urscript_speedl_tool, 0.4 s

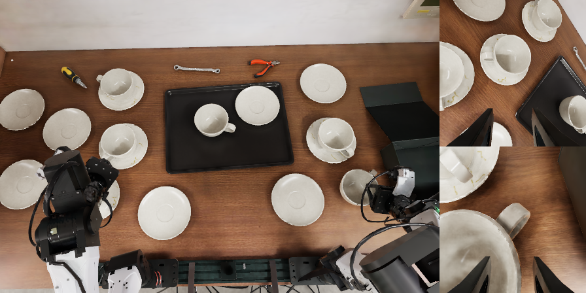R 433 863 191, -11 77 63, 98 20 -8, 36. L -288 680 201, -17 75 64, 60 -43 67, 35. Camera 920, -1 94 35, 100 1 0

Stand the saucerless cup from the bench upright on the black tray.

speedl(in_tool([-0.001, 0.001, 0.002, 0.00, 0.00, 0.00]), a=5) # right
rq_move(170) # right
speedl(in_tool([0.000, 0.000, 0.000, 0.00, 0.00, 0.00]), a=5) # left
rq_move(159) # left
